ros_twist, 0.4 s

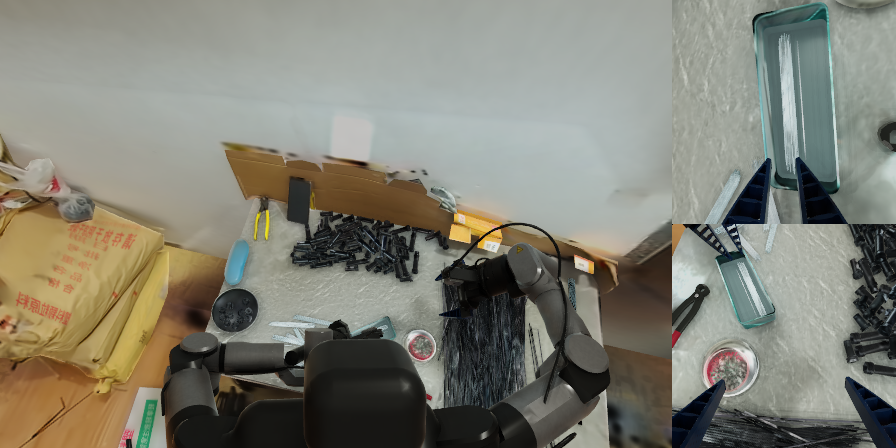R 394 -311 172, 2 59 -81, 100 -4 0, 97. L 312 -58 55, 38 -35 -86, -91 -31 -27, 19. Camera -12 15 1313, 49 -3 -87, -4 -100 2

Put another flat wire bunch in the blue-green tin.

right_twist: {linear: {x: 0.000, y: 0.000, z: 0.000}, angular: {x: 0.00, y: 0.00, z: 0.00}}
right_gripper: {position: 0.098}
left_twist: {linear: {x: 0.015, y: 0.131, z: 0.003}, angular: {x: -0.14, y: 0.15, z: -0.41}}
left_gripper: {position: 0.018}
